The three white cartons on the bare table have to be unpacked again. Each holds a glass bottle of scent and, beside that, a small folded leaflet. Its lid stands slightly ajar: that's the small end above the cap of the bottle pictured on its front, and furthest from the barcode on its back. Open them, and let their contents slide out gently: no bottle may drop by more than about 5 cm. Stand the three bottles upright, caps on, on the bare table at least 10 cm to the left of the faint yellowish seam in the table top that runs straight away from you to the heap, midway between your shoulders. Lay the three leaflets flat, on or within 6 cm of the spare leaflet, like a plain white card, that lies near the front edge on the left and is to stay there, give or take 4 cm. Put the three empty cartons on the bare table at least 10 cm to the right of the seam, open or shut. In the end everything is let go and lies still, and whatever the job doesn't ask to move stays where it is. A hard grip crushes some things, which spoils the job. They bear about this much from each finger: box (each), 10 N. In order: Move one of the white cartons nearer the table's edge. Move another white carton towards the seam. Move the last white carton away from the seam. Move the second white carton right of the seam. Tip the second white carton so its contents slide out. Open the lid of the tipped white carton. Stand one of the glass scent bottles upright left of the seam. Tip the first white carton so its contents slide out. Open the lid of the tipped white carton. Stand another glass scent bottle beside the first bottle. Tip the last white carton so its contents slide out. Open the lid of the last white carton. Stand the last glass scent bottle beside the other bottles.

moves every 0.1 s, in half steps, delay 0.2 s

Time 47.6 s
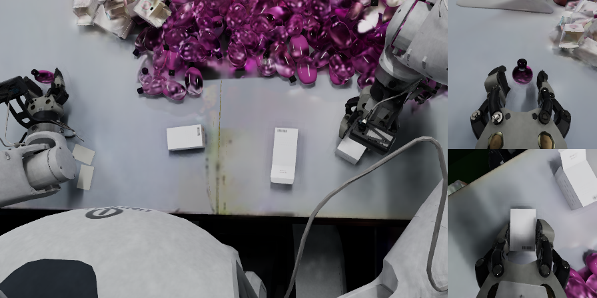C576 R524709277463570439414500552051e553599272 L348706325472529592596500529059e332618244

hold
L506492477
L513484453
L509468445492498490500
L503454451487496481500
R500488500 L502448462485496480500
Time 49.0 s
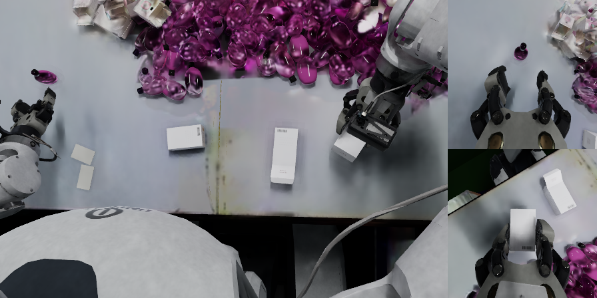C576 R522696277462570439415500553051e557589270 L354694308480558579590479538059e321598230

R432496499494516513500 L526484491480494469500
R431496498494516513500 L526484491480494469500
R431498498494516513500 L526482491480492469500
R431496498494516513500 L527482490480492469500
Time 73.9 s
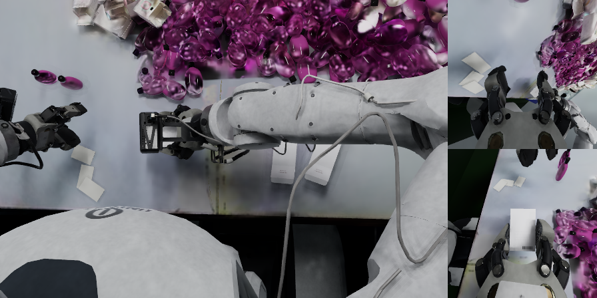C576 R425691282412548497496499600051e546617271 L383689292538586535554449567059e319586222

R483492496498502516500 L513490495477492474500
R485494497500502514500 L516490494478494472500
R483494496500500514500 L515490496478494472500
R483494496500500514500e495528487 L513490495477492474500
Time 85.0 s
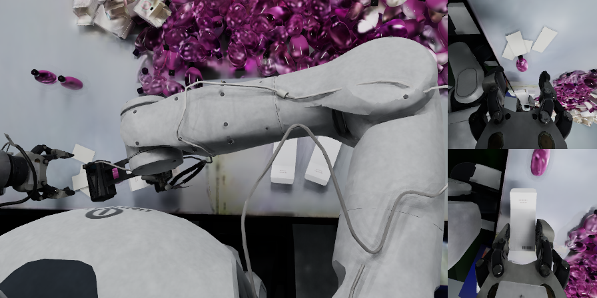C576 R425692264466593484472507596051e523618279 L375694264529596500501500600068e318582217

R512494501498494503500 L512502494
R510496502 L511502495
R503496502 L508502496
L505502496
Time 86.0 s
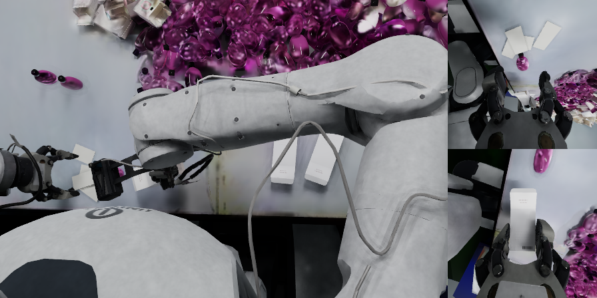C576 R428691264465592481468507595051e528617279 L378695264529596500501500600068e318583219

hold
R529502501498496503500 L522516501500496500494
R557504499497490508500 L543534498500490500494
R572508502498490506500 L553540494500488497494
R572506499497490505500 L550542491498490499500
R572506499497490505500 L539550493498494499500
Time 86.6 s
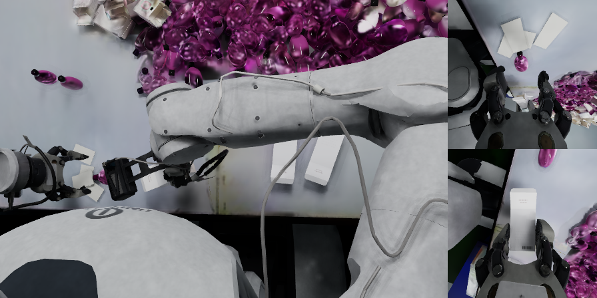C576 R434691264462590478463507593051e535616277 L383699264529596502497499600062e319588222

R570506501498492506500e569502461 L531556497
R572506499498492506500e567504457 L513548499499500502494
R568504497495492507500 L504536498499500502494
R567504498495490507500 L498518499500498500488
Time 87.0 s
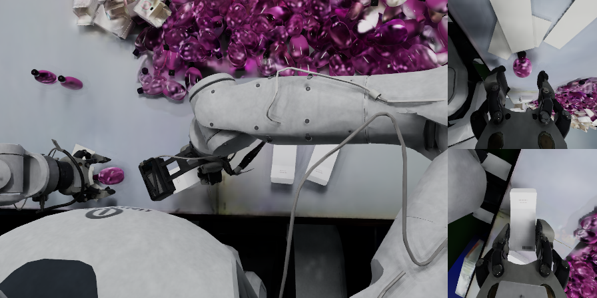C576 R449692264460588473456507589051e549614271 L391709263529596503493499600059e320597228

R569506500495490507500 L498506499500498500488
R572508499497492505500 L497502500500500500488
R570508501497492505500 L497500500500500500488
R570506498495490507500 L498500499500500500488
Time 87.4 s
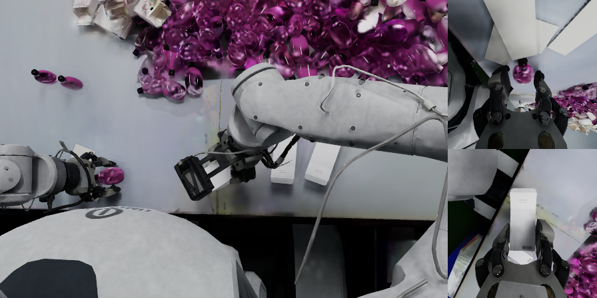C576 R463692264458585467448507585051e560612262 L391712263529596503492499600045e321600229

R569506502498492506500 L498500499500500500488
R569506502498492506500 L514498500500500500494
R569506500495492507500e521448491 L529496501500500500494
R574508503497492505500 L539494503500500500494
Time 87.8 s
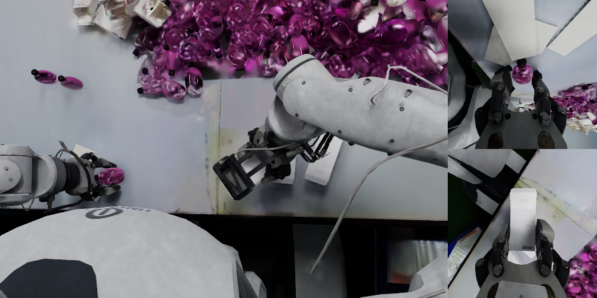C576 R477693263456581462441506581051e568610254 L391712263529596503492499600038e321600230

R577508505498490503500 L540492506501500498504
R567506503498492503500 L527464510504504501500
R559506503499494502500 L511436508508508506500
R548504502498494503500 L503432510511508505500
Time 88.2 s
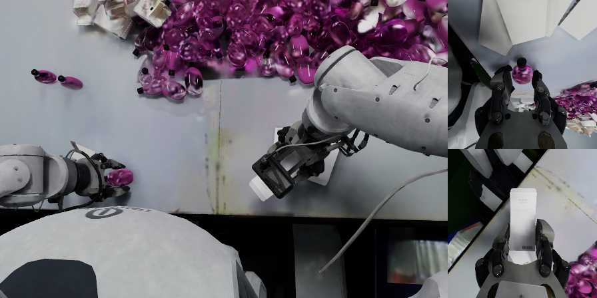C576 R490694263454578456435504576051e572601251 L397711262528596502493500600038e322602231

R553506501498492503500 L503432510511510505500
R562506502498492506500e503470500 L499428512511514508500
R543506501e499468509 L501450513509508504500
R550506501497494500500 L498474523516512509500
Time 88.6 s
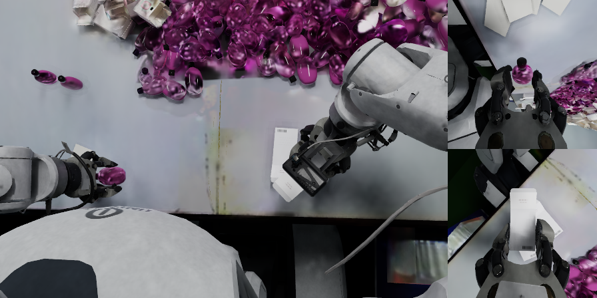C576 R501694263454575452430503572051e574598249 L398698263523597506500494600038e321598230

R559502500497490505500 L491482530522522518500
R571512503498490503500 L496484534525526517500
R568518501499490504500 L496490537525526517500
R563530501498494503500 L494494533522524518500
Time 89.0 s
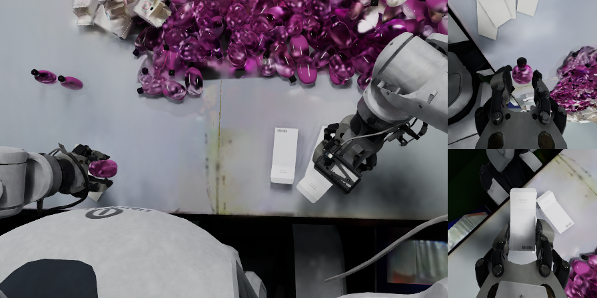C576 R512695263454572448426501568051e574594250 L396692268515597516513482597038e320596229

R557540499e489506519 L496494534522524518500e505524503
R548552497498498499500 L493494534523526519500e504522501
R539556496498496499500 L494494533523524516500
R522546493 L493494531522524518500
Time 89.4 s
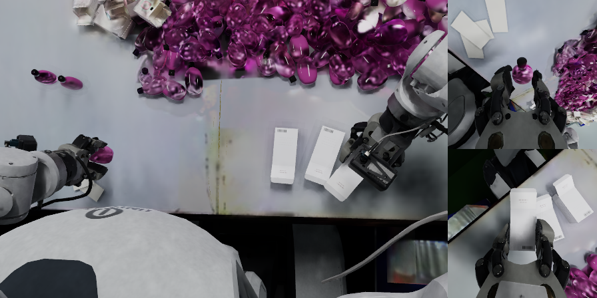C576 R522700264454571447424499565051e573594251 L394691275507595529532470590038e321599231

R509532494 L493496531521524519500
R502516497500500500516 L493498531522524518500
R500508500500500500516 L491498533523524519500
R500502500500500500511 L489498529521524519500
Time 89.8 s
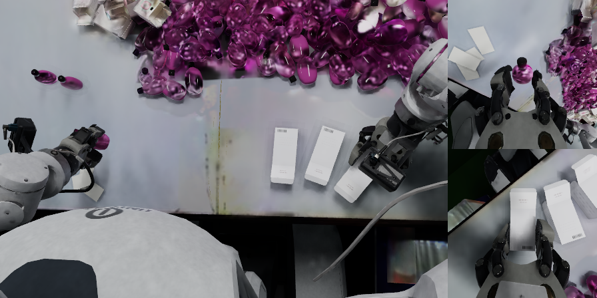C576 R527708263455570445423500564053e570598255 L392689284500588547555460574038e322602232

L491498530521524519500
R500472500 L490498527520522517500
R500442500 L494498525518520515500
R499436502 L492498521515516513500
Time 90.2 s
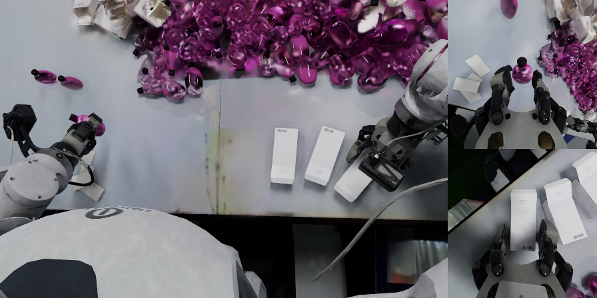C576 R527708263455570445423500564067e570598255 L390688290498579562572458555038e322603232

R500436503 L494498523514516512500
R502430501 L492498526515516513500
R499436502 L488498524515514513500
R498466503 L489498526517518517500
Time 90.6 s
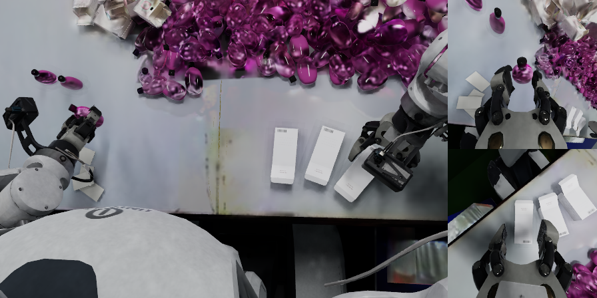C576 R527695263455570445423501564067e574591249 L389687295500571571582460540038e322604232

R499492502 L490496532521522519500
L487496535523524519500
L487496535523524519500
L486498534522524521500
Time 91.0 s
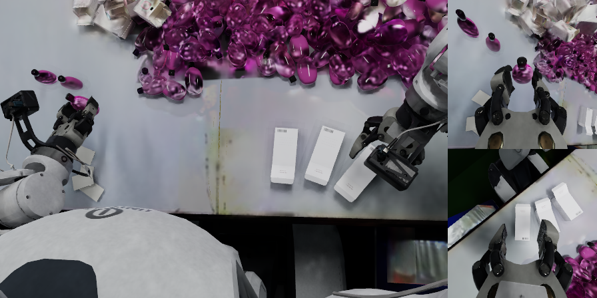C576 R527689263454571446423500564067e576588246 L387686300502561579590465525038e322603232

L486496537522524521500
L487498535523522519500
Re495490511 L487500535523522519500
Re494488513 L490514527520522517500
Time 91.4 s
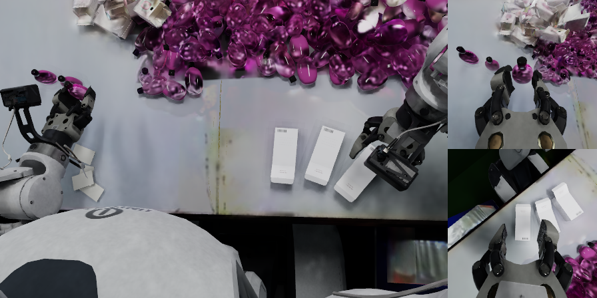C576 R527689263454571446423500564067e576588246 L386685307510548587597476502038e322603233

L491526523518520515500
L494542515515514513500
L497546508510510510500
L500540500505508506500e512532501
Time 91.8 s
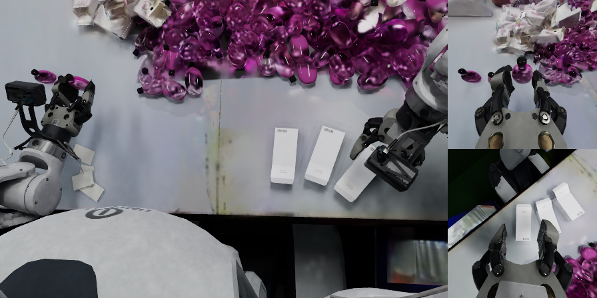C576 R527689263455570445423500564067e576587247 L384689313520534592598491482038e324606235

L499532502505504503500e510528497
L498526503503502502500
Re492490511 L502520504503504502500
Re492488511 L502514504
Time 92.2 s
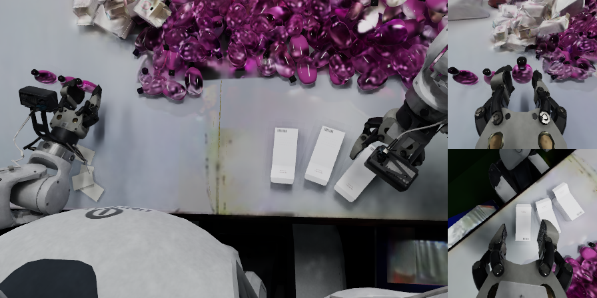C576 R527689263455570445423500564067e575587247 L384696314523532592597496477038e326612237

L502514501503502502500
L502512501
L500512500502502501500
L502512501503504500500
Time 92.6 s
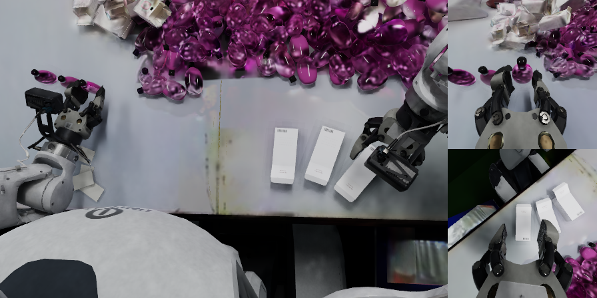C576 R527689263455571445423500564067e575585248 L384700314524530592597499475038e328614238

L502512501
L502506501
hold
hold
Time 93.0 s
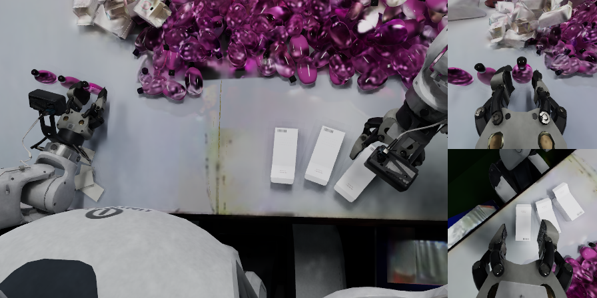C576 R527689263455570445423500564067e575585248 L384702314525529592596499474038e329616238

hold
L502506501
L502514501
L500518500
L500516500
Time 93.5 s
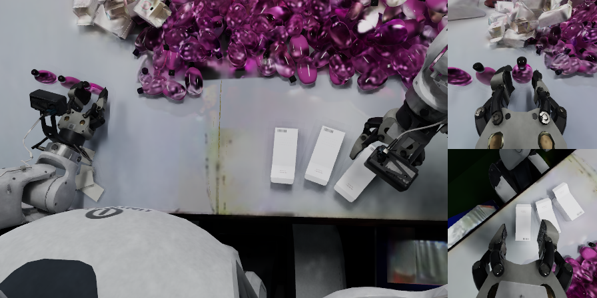C576 R527689263455570445423500564067e575585249 L384703314526529592596499473038e329617239

L500510500502500501523
L500502500502500501523
L499500502500500500515
hold
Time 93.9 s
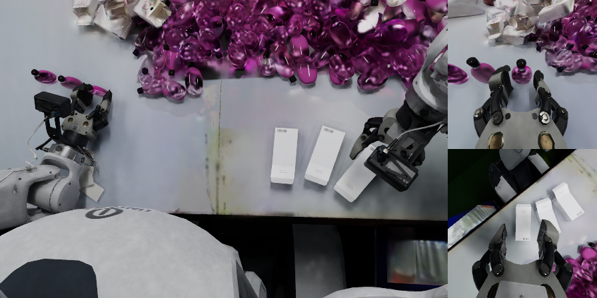C576 R527689263455570445423500564067e575585249 L384706314526529592596499473051e331619239

hold
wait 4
L493492478
L486484454
L496464446
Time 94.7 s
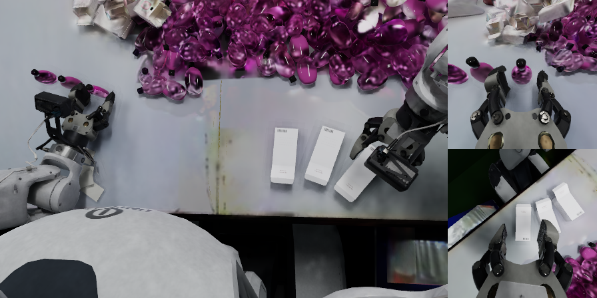C576 R527689263455570445423500564067e575585249 L384706314526529592596499473059e331619239

L512446452
L526434470494492501500
L529434479489486502500
L537428492484480498500
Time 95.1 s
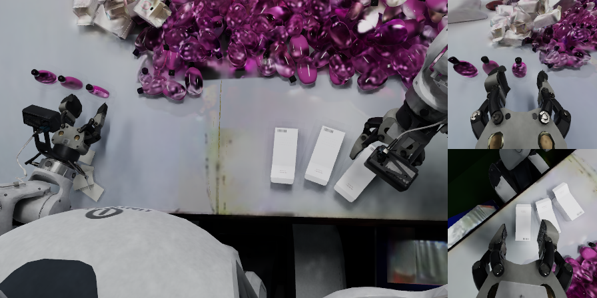C576 R527689263455570445423500564067e575585249 L384697305524529592597500474059e326612234

L538426502482476497500e494486488
L545420505484476498500e499500494
L538426502482482490500
L520452502492486501500
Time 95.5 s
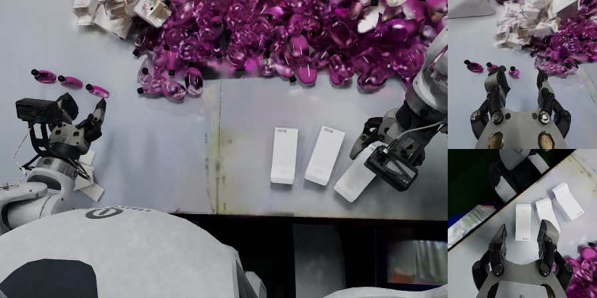C576 R527689263455570445423500564067e575585249 L390683303509541591599500490059e324607233

L509478504500492507500e550440662
L523470499490482510500e576432701
L535434505485478514500e594416700
L513434509489482519500e575420651
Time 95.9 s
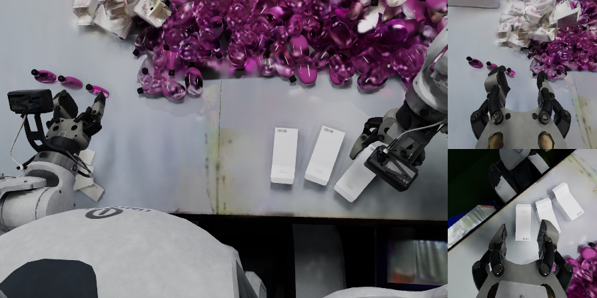C576 R527689263455570445423500564067e575585249 L395677303504548588600492499059e325604240

L501446506492490521500e557432606
L495462504497496518500e537450565
L501476506503502510500e518476527
L500496500
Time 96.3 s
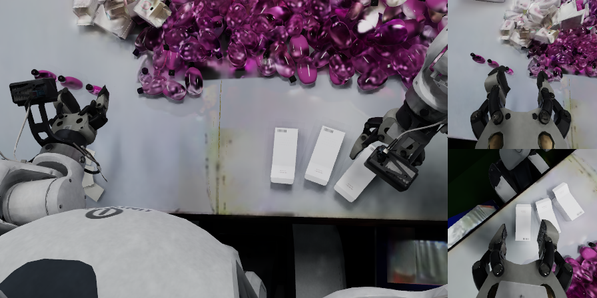C576 R527689263455570445423500564067e575585249 L398672303495554584599495509059e334597259

hold
hold
hold
hold
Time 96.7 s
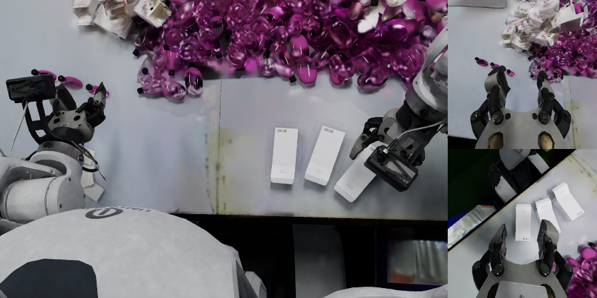C576 R527689263455570445423500564067e575585249 L398669304493552585600499509059e336594262

hold
hold
hold
hold
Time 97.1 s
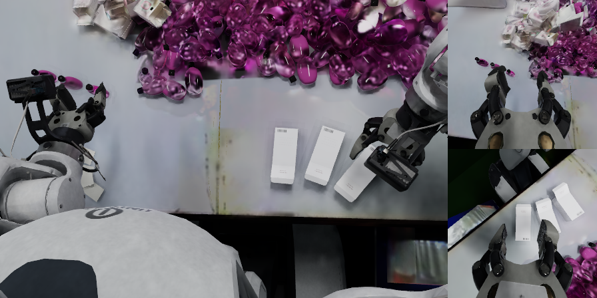C576 R527689263455570445423500564067e575585249 L398669304493552585600499508059e336594263

hold
hold
hold
hold
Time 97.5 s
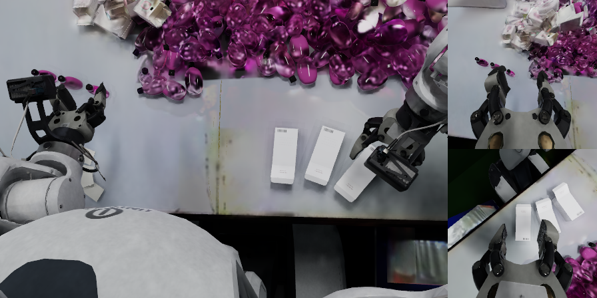C576 R527689263455570445423500564067e575585249 L398669304493552585600499508059e336594263

hold
hold
hold
hold
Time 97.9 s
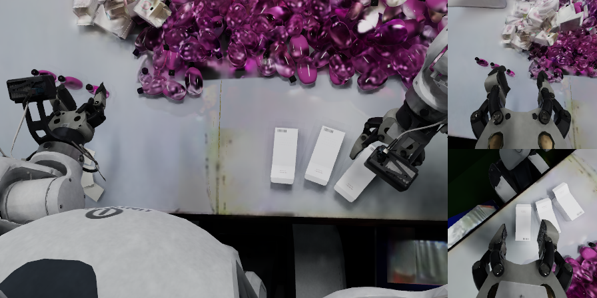C576 R527689263455570445423500564067e575585249 L398669304493552585600499508059e336594263

done
